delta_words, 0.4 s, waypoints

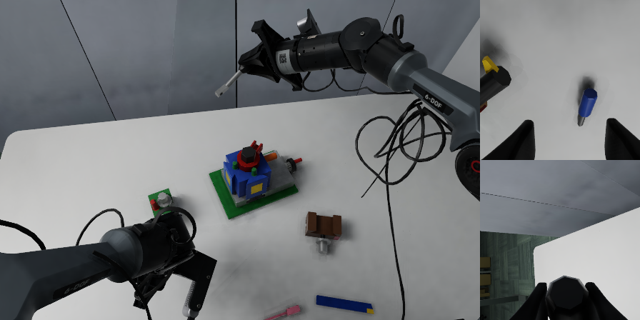R 19 438 518, -77 50 40, 54 84 -1, 22. L -159 636 187, -29 94 15, -28 6 -96, 44. Camera 710, 0 83 55, 100 0 0

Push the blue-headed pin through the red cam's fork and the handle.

R right 0 close 22 L left 12 down 10 near 16 tipnear 3 cw 6 tipleft 4 close 1
